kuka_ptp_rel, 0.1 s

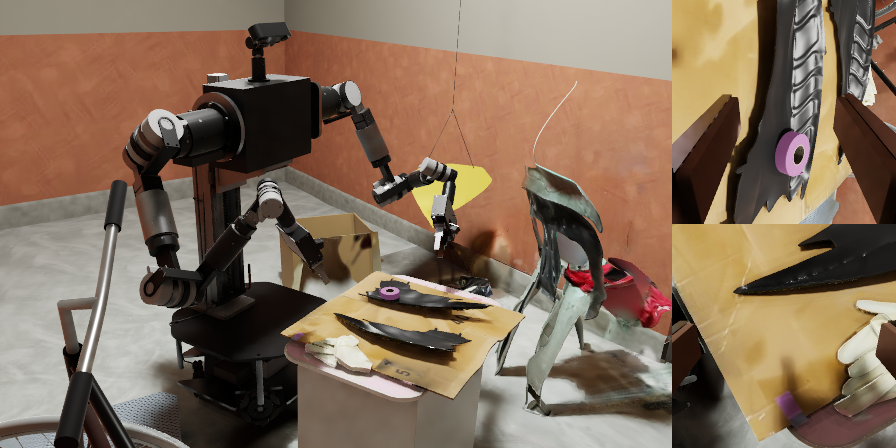R joints 132 -69 -106 -109 56 114 -18, 416 -266 186, 23 41 -88, 87 -50 0, 74. L joints -112 -78 126 -102 -52 65 -46, 568 167 142, 25 -77 -59, -1 -62 79, 40. Camera 1332 -1541 902, -53 78 -34, 83 56 0

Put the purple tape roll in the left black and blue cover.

END
